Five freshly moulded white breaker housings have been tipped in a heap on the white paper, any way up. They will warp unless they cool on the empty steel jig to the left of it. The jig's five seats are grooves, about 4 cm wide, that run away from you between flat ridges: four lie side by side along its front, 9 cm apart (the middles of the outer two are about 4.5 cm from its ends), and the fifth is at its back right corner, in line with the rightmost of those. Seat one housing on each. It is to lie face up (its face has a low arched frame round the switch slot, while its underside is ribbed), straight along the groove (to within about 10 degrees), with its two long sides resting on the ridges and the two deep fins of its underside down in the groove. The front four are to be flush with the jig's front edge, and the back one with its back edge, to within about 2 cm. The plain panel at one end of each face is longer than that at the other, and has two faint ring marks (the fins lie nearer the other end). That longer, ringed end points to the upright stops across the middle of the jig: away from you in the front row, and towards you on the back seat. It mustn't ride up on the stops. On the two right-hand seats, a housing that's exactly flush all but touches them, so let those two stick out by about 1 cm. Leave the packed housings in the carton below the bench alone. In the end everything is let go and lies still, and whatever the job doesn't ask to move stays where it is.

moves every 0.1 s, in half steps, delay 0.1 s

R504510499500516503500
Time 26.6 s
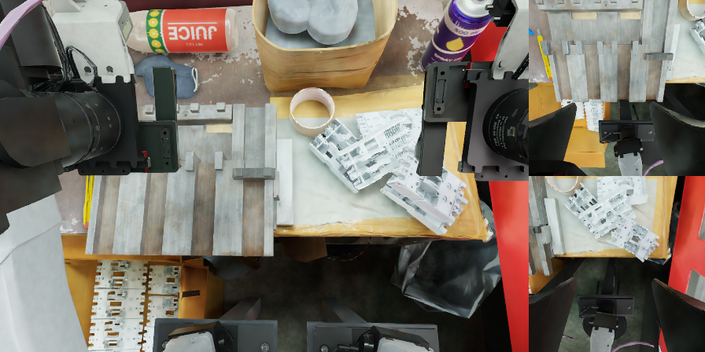C576 R545597286500588548600500499087 L454599287499589545600501500087

R510522500498532504500
R513528500498546507500
R515522496499554506500
R515518493502558506500
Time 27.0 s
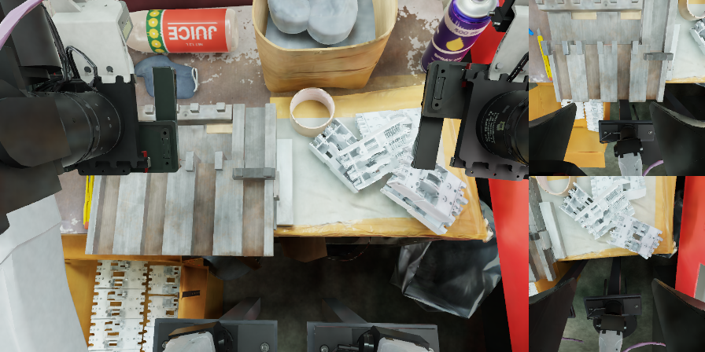C576 R547604287506590543598503480087 L454599287499589545600501500087

R516518495502560506500
R515518496502562506500
R516520498502562506500
R516522498504562505500
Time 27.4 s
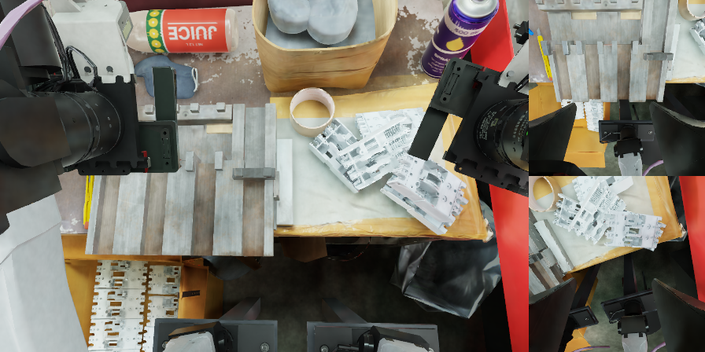C576 R549608286514591538590504457087 L454599287499589545600501500087

R517522499504562505500
R519520498504562505500
R517518499504562505500
R518522501502562503500
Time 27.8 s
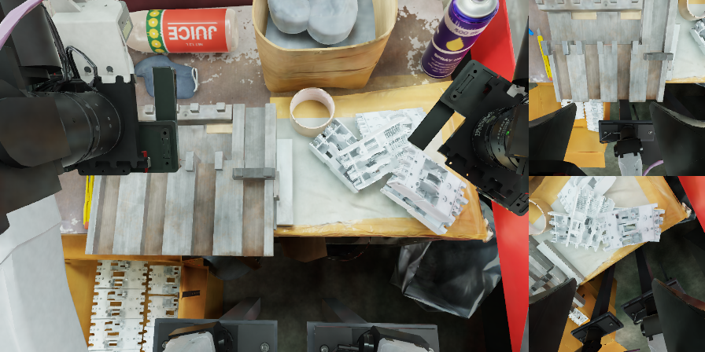C576 R550613286521592532575506434087 L454599287499589545600501500087

R520526502502562503500
R521530504501562504500
R524532504499562506500
R524532504498564504500
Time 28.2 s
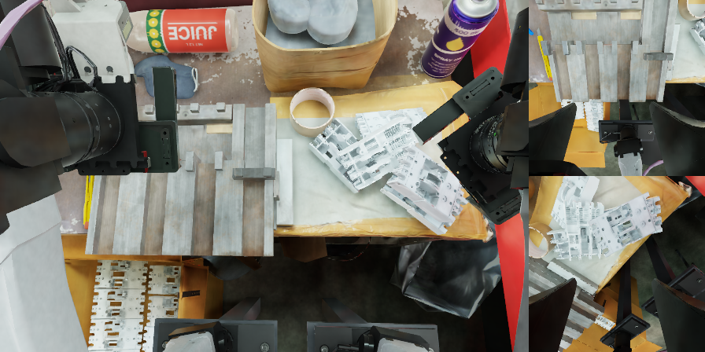C576 R552618286526594523550507414087 L454599287499589545600501500087

R522532503498564504500
R523534500498562504500
R524534499498562504500
R524534499497562502500
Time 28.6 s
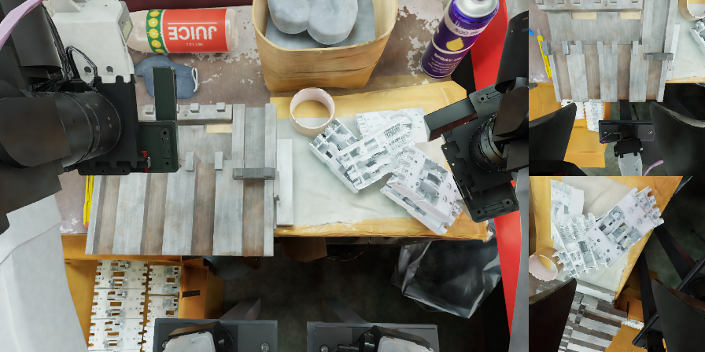C576 R555623286528595513524506403087 L454599287499589545600501500087

R522534498497562502500
R522534498497562502500
R523534497497564502500
R524534499497564502500
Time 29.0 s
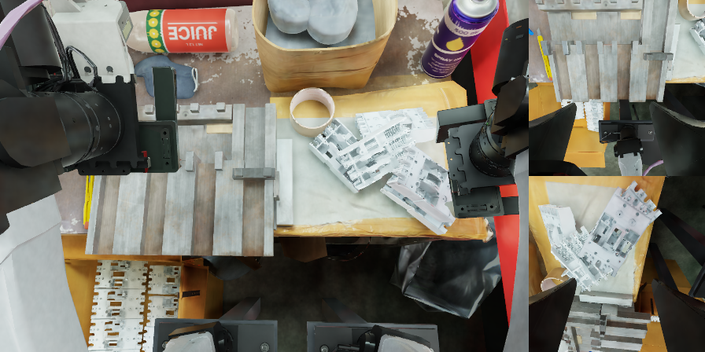C576 R556627286528596504499505400087 L454599287499589545600501500087

R523534497495562504500
R522536498495562504500
R520538500497560502500
R513538500497548502500
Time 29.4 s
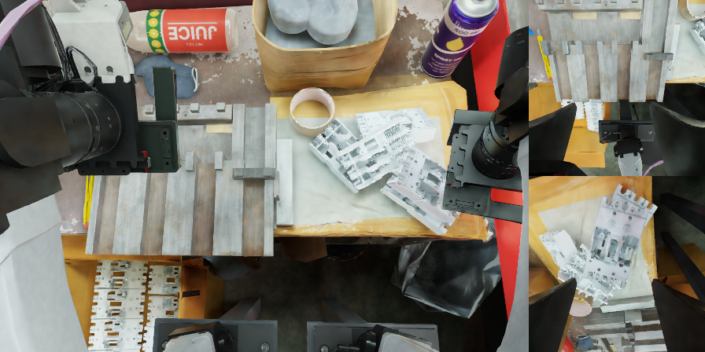C576 R559633286525597494471502404087 L454599287499589545600501500087

R507534502498534501500
R502528503500524500500
R502524503501518502500
R502524503501516502500
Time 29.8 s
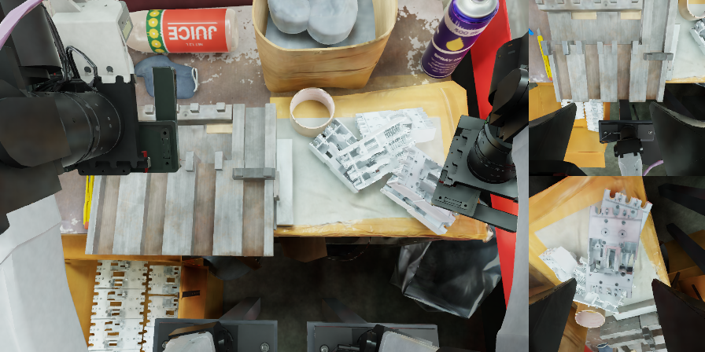C576 R560637285524597490458500409087 L454599287499589545600501500087

R501524504498514501500
R502524503498512501500
R502520503500512500500
R501512502500508500500
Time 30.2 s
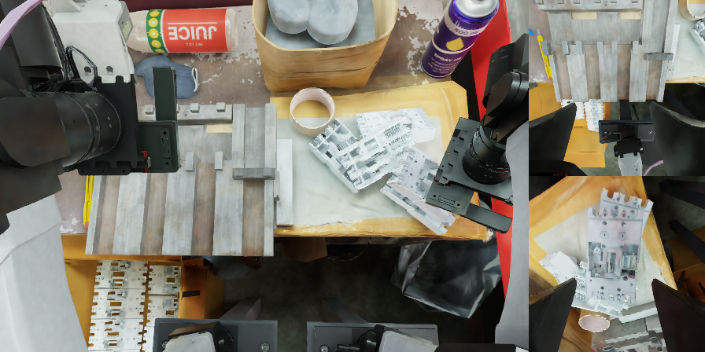C576 R559640286522597488454500411087 L454599287499589545600501500087

R501508502500506500500
R501506502
R501506502
R501506502
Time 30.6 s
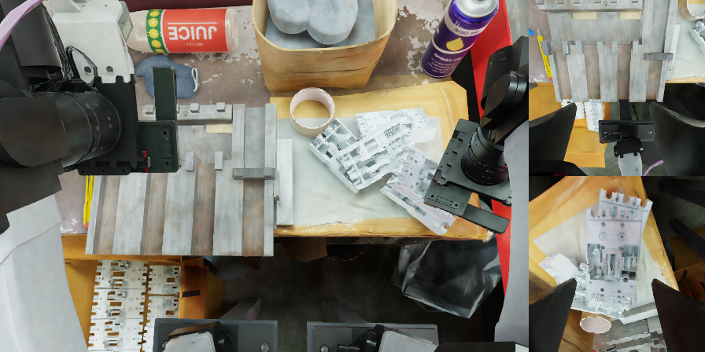C576 R559640286522597488453500412087 L454599287499589545600501500087

R501504502
hold
hold
hold
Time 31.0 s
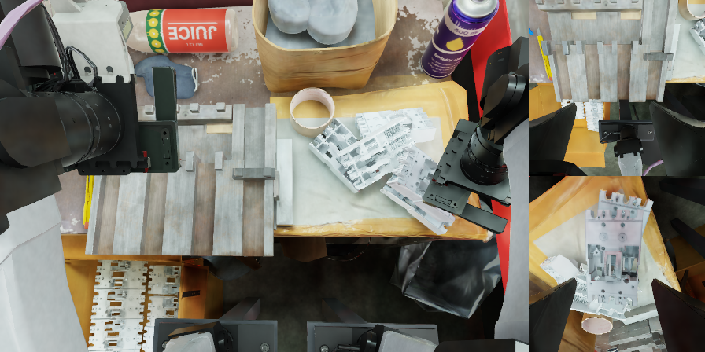C576 R560641286522597488452500412087 L454599287499589545600501500087

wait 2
R496522498498500501500
R493538498497500502500
R489542493494500505500
R489536496
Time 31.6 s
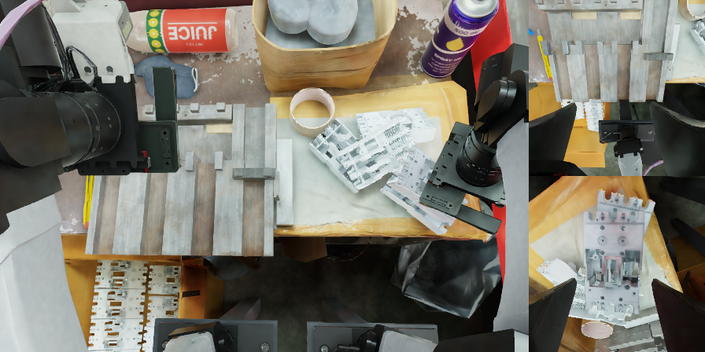C576 R559647285521597486452498413087 L454599287499589545600501500087

R490530500
R491524502
R491520502
R490516503
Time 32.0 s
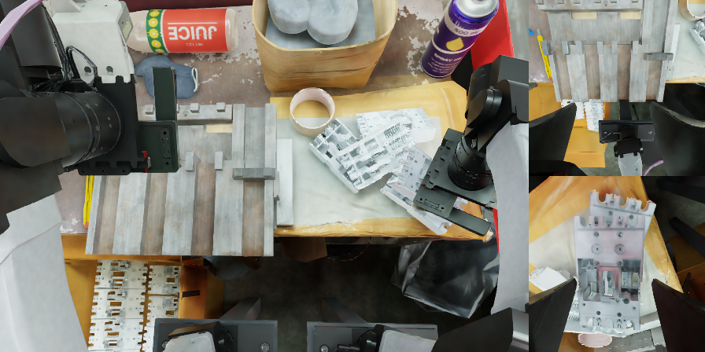C576 R559651286520597485451497413087 L454599287499589545600501500087

R491514507
R492512509
R491512512
R492508509
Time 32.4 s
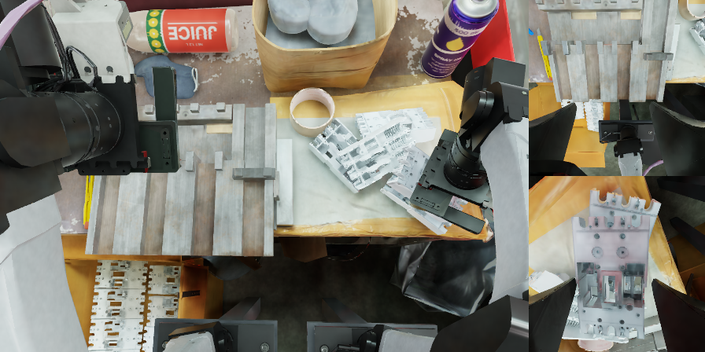C576 R559653287520597485450497413087 L454599287499589545600501500087

R492504506
R495500504
R494498502
R494498502
R495498504
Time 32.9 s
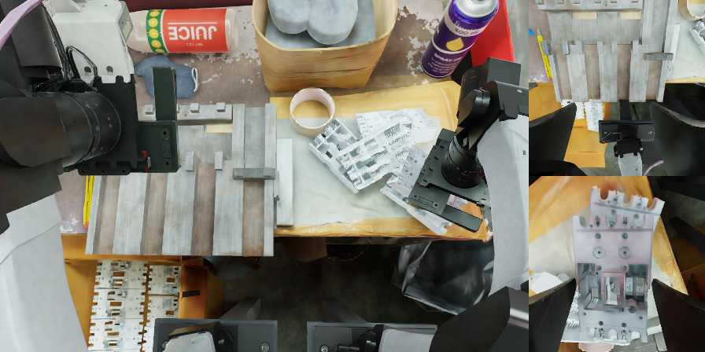C576 R558654287520597485451497413087 L454599287499589545600501500087

R497498502
hold
hold
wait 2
R501498502502500499460
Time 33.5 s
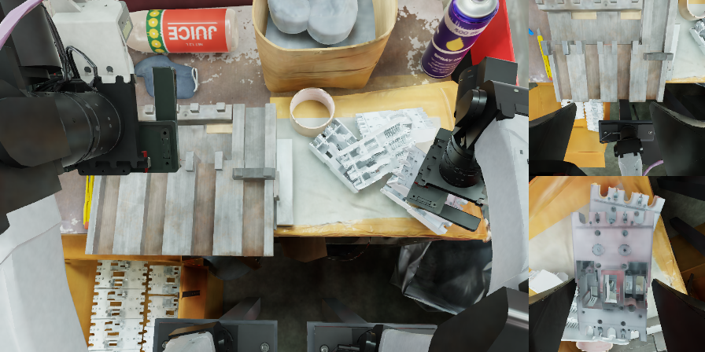C576 R558654287520597485451497413081 L454599287499589545600501500087

R501498502502500499460
R500498500500500500460
R500498500500500500460
R500498500500500500460
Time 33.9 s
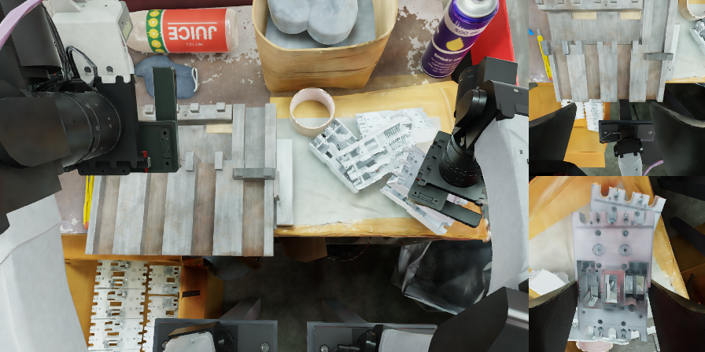C576 R558654287520597485451497413075 L454599287499589545600501500087

R503482508 L485516497
R504466512 L471534492
R507444515 L459546489504500499500
R510430515 L458542485507504499500
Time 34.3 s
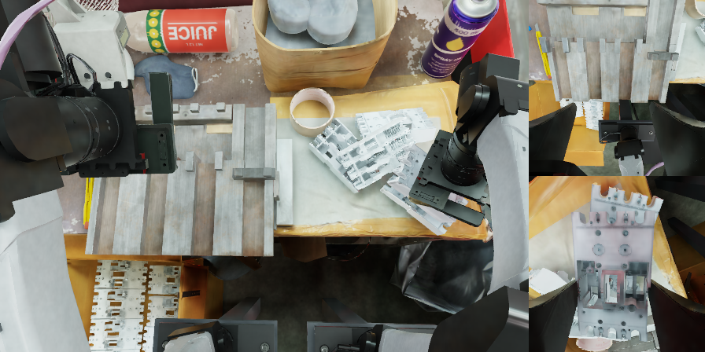C576 R558650287520597484451495413075 L449606287498590543600500504087

R500424510508494497490 L459538484510508500500
R492422506509486495490 L460538485510510500500
R476434501512472493490 L462542487510512500500
R463442499517462489490 L462542487510512500500
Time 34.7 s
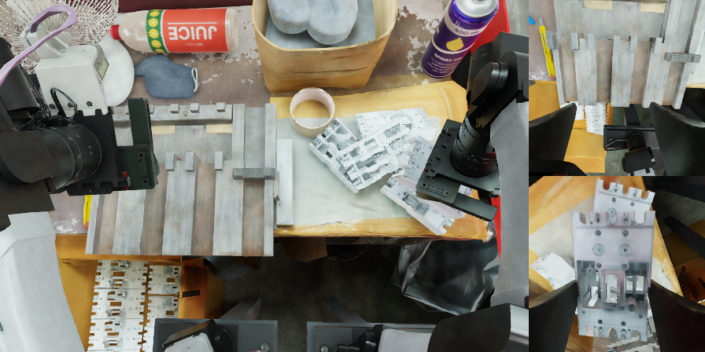C576 R554641288521597486458497410075 L440616284499589545600499505087

R454452493517454486490 L478524492508512501500
R452466482514450486490 L493504498508512501500
R453480476512448486490 L504488505510510503500
R455484475509448485490 L504486505510508503500
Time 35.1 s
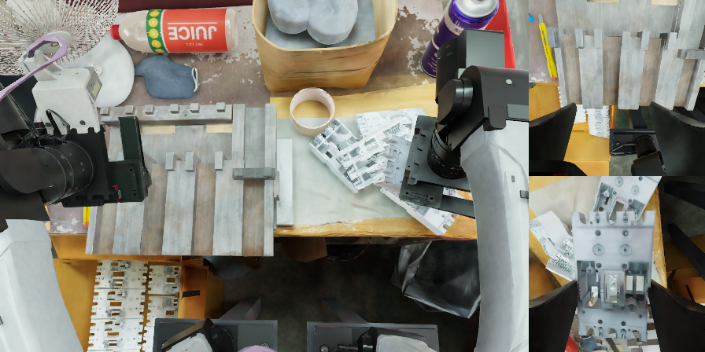C576 R544636287527596501482506402075 L438619283501589545600498503087

R454482478509448485490 L502488503510506503500
R455484479510448484490 L502488503507506502500
R455486479510450484490 L503490500506504501500
R457486478510450484490 L501494502
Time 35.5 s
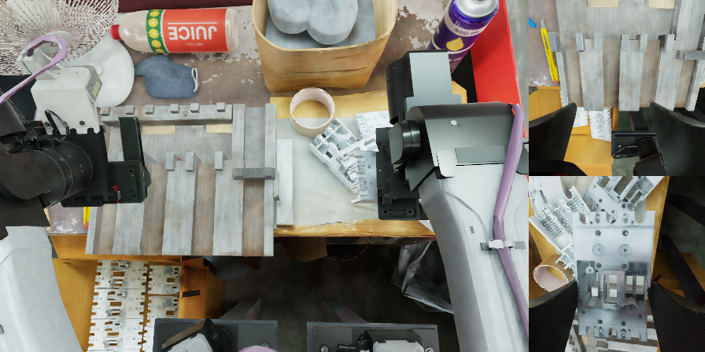C576 R533635284529595515509512401075 L438618283501588547600498501087

R458488479512450483490
R458490479512450483490
R460492481512450483490
R459492484512450483490
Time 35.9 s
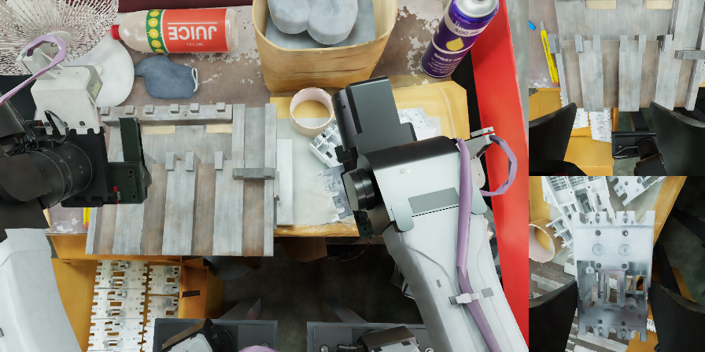C576 R524634282528592527533517407075 L438618283502588548600498500087

R459494484512450483490
R458494482514450482490
R459496484514452482490
R459496484514452482490
